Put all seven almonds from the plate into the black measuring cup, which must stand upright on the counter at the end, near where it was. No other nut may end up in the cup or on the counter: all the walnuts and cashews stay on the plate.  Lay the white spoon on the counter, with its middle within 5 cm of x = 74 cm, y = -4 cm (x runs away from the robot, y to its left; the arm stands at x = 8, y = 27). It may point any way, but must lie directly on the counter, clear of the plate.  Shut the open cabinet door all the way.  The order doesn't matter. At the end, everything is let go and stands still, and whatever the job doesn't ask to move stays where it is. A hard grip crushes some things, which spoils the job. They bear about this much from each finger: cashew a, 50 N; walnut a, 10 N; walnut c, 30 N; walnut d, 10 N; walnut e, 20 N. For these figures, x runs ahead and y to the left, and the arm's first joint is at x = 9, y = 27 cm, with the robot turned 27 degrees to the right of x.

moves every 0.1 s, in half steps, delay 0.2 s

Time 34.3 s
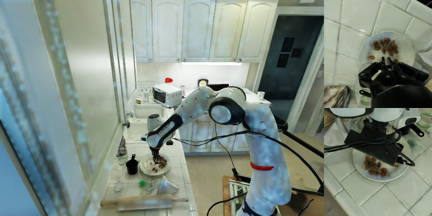C524 R492695450501600500539500408017e567562391

R496502510498494503500
R495500508499494502500
R493500507
R493500507
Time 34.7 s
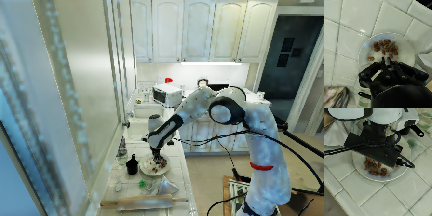C524 R492696451501600500540500409017e568562391

R495500508
R495500508
R495500508
R495500508
R495500508
R495500508
R495500508
R495500508
R494502506
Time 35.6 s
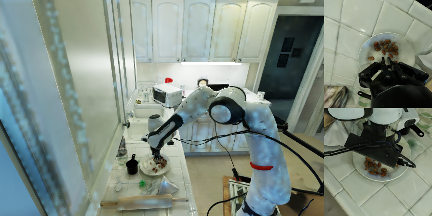C524 R492695451501600500542500409017e568562391

R494502501
R496502500
R497500498
hold
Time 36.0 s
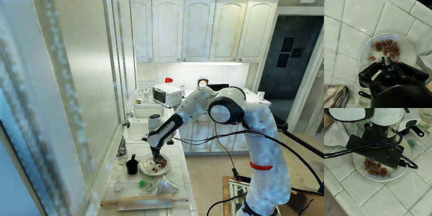C524 R492696452501600500543500410017e567562392

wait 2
R498504499
R498508499
R498514499
R497518501
R497518501
R497516501
R503510502
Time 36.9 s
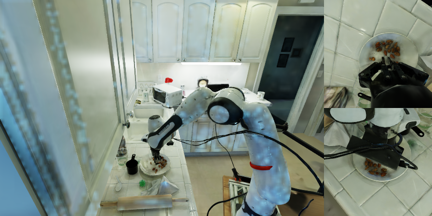C524 R492698452501600500543500410017e567563392

R507504504
R513500506
R517500506
R514500504
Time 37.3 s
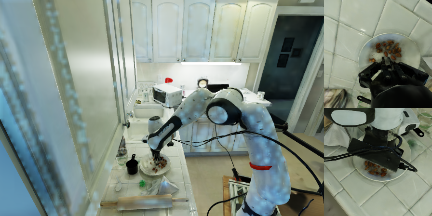C524 R492699453501600500543500410017e566564393

R516500501
R517500499
R517500496
R513498494
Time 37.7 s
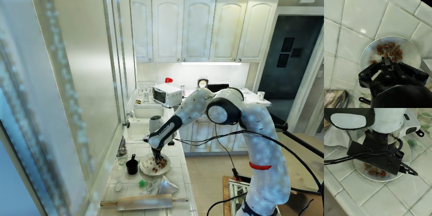C524 R494699454501600500543500410017e566564394

R512498493
R513498491
R511498490
R511498490
R511498490
R511498490
R511498490
R511498490
R511498490
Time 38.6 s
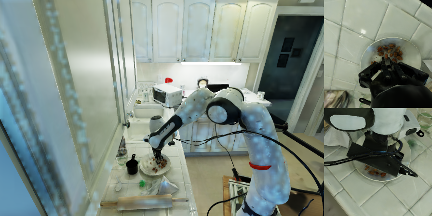C524 R494699455501600500543500410017e567563394

R510498492
R507498497
hold
hold
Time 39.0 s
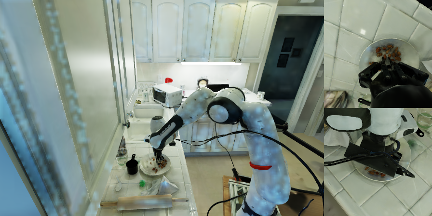C524 R495699454501600500543500410017e567563393

R498498503
R498498503
R498498503
R498498503
R498498503
R498498503
R498498503
R498498503
R496498502
R496498502
R496498502
R494498501500500500482
R494498501500500500482
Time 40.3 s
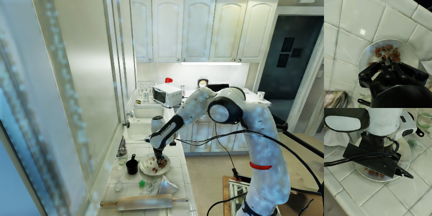C524 R496699454501600500542499409017e568562393

R496498500500500500486
R494498501500500500493
R494498501500500500493
R496498500500500500493
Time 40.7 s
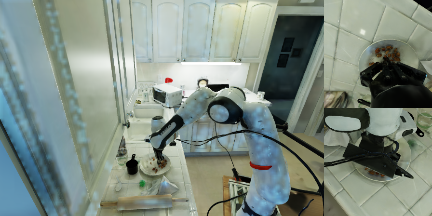C524 R496699454501600500542499409007e568562393

R496498500
R494498501
R496498500
R496498500
R493476500
R489454498
R464434486500506500493
R440422471498512499493
R423428460499518497493
R416438456498520496493
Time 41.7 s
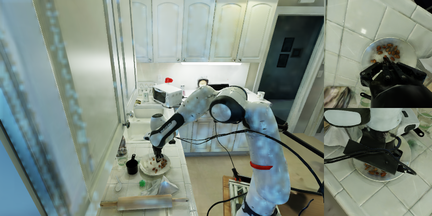C524 R492692453499600500542501409007e569561391

R417448459498522496493
R445468474499518494493
R443476478499518494493
R437480476499518494493
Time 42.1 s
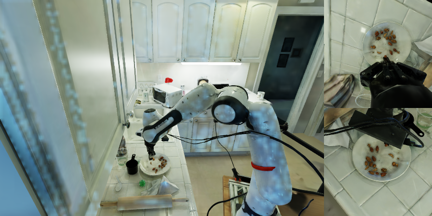C524 R480683447497600500536501407007e568560388

R423478472499520494493
R437488479499518494493
R430498476498518492493
R425506476498520492493
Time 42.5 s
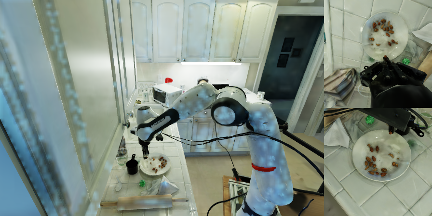C524 R471678443497600500530501405007e566561387

R411508472500520493493
R429510478499516494493
R440532483499516494493
R453548489499514494493
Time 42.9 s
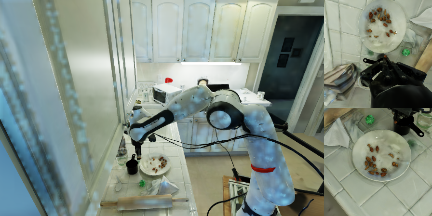C524 R461677438497600500524501403007e561565386

R460554491499514494493
R468556494499512494493
R476552497499510494493
R479546499499508497493
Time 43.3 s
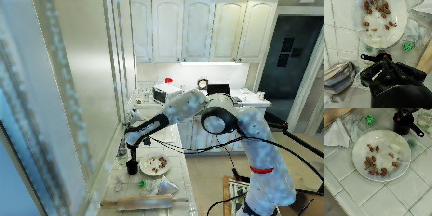C524 R457682437499600500521500402007e556569387

R483538501501508498493
R483534501501508498493
R484530499501506498493
R484530499500506500493
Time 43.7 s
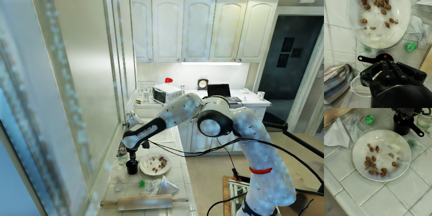C524 R456687436500600499520499402007e554572387

R484532499502506501493
R486528500502506501493
R486522500500506500493
R487518499500506500493
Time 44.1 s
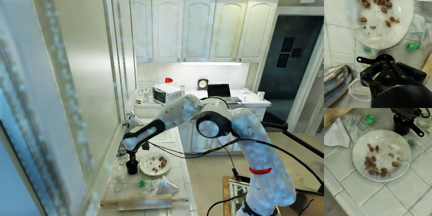C524 R456690437500600500520500402007e553573388

R487514499500506500493
R487512499500506500493
R487512499500506500493
R487512499500506500493
R487512499500506500493
R487512499500506500493
R488512500
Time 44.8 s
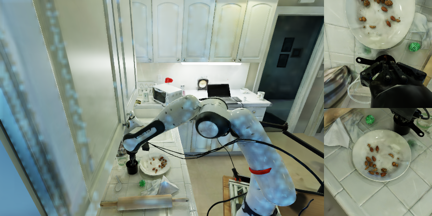C524 R456691436500600499520499402007e552574388

R492508502
R495506504
R498500503
hold
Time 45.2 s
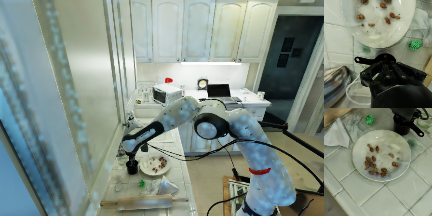C524 R455692436500600499518499402006e551575388

R501496503
R503498502
R503498502
R503498502
R503498502
R503498502
R503498502
R503498502
R503498502501500498514
R504498500501500498507
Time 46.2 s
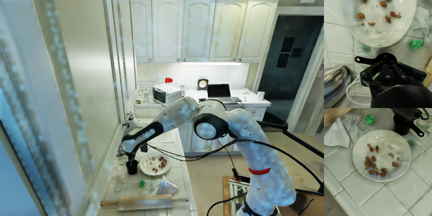C524 R454692436500600499517499401006e551576388

R503498499501500498506
R503498499
R504498500
R504498500
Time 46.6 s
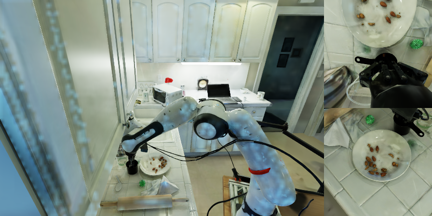C524 R454692436500600499517499401013e551576388

R504498500
R504498500
R503498502
R504498500
R504498500
R506474502
R507450500
R514426500
R525410497
R557422503500504496515
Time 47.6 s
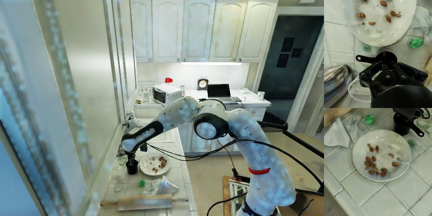C524 R453689437499600500517500401013e552574388

R585442509500510496515
R593466510500512496512
R607490511500514496500
R611502512500514496500
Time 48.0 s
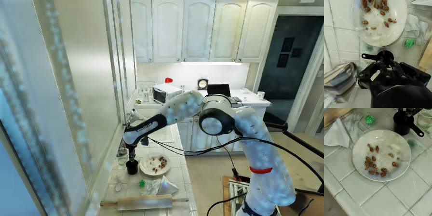C524 R458680439499600499513500401028e557569387

R610510513501514498500
R610520513500516500500
R608526512502516501500
R603530509502516501500
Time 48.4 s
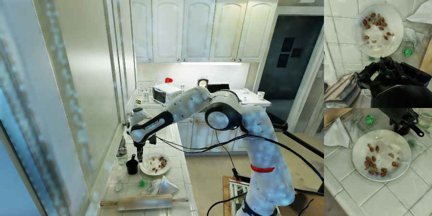C524 R471682442501600499506499400028e562564387

R598530506501516503500
R588528504501516503500
R577522502501514503500
R565516499498512503500
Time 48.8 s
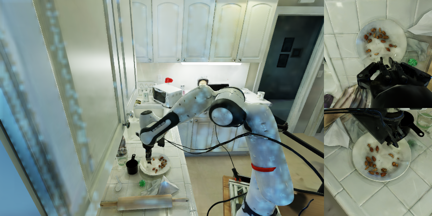C524 R484688446501600500499500400028e566561387

R551508495498510503500
R538508493500508504500
R529508492500506504500
R524510492
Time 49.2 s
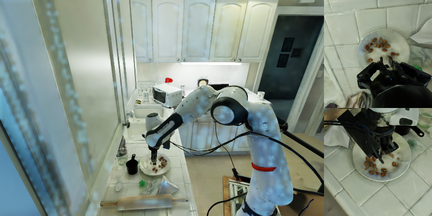C524 R491692447502600500494500400028e568560388

R521510492
R520510494
R519512496
R518514497
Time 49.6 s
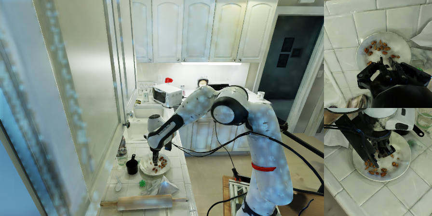C524 R492694447501600500493500400028e568560388

R515510498
R513508499
R508504498
R508504498
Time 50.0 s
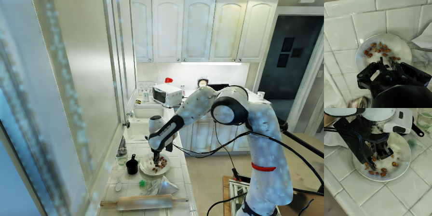C524 R494695447501600500492500400028e568560388

R508502498
R508502498
R508502498
R508502498
R508502498
R508502498
R506500499
R504498498
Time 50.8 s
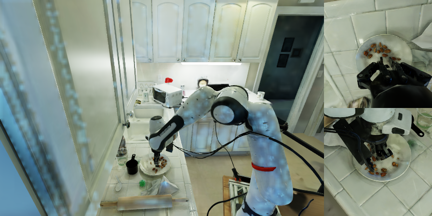C524 R494696447500600500491500400028e568560388

R502496497
R500494496
R499494497
R499498497
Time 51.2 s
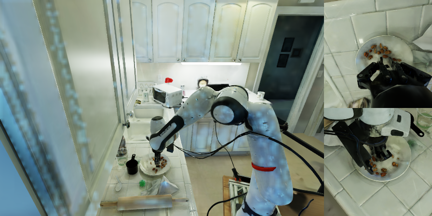C524 R495697447500600500491500400028e568560388

R499502497
R499508497
R499514497
R499516497
R497516498
R499514497
R501510498
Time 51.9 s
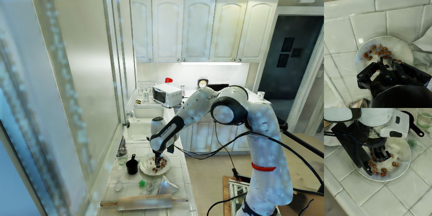C524 R495698447500600500491500400028e568560388

R506506499
R508504498
R507502500
R506502499
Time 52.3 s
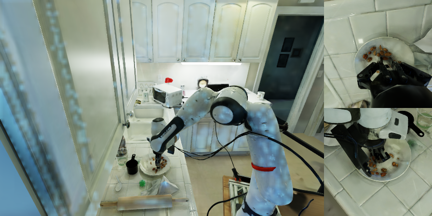C524 R496699446500600500491500400028e568560388

R506502499
R506502499
R506502499
R507502500
R506502499
R506502499
R506502499
R506502499
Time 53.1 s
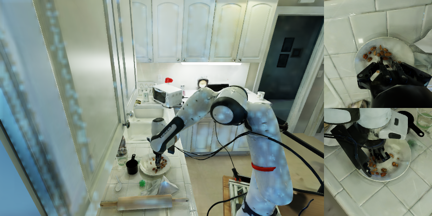C524 R496699447499600500492500400028e568560388

R506502499
R506502499
R506502499
R506502499
R504502498
R504502498
R502502497
hold
R501502498499502497471
R501502498499502497471
